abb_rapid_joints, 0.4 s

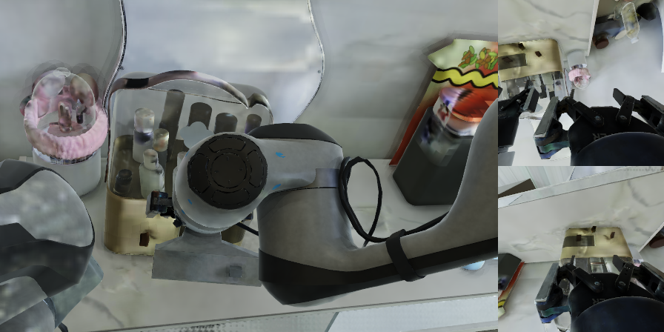R joints 103 -38 -81 -146 -95 131 98, 501 -138 173, 57 -9 -82, 15 99 -1, 88. L joints -2 -24 -35 -159 117 149 -138, 443 95 245, 92 5 -38, 3 98 19, 88. Camera -3 -3 751, 70 -28 -66, -20 -96 19
T_ROB_R: MoveAbsJ [103.5,-37.6,-80.6,-146.0,-94.9,131.0,98.3], vmax, fine, tool0;
T_ROB_R: g_MoveTo 88.0;
T_ROB_L: MoveAbsJ [-2.2,-24.2,-35.0,-159.3,116.7,148.7,-138.1], vmax, fine, tool0;
T_ROB_L: g_MoveTo 88.0;

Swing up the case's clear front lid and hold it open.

T_ROB_R: MoveAbsJ [107.7,-35.9,-83.4,-144.7,-99.4,131.5,103.1], vmax, fine, tool0;
T_ROB_L: MoveAbsJ [-2.2,-24.3,-35.0,-159.3,116.7,148.7,-138.1], vmax, fine, tool0;
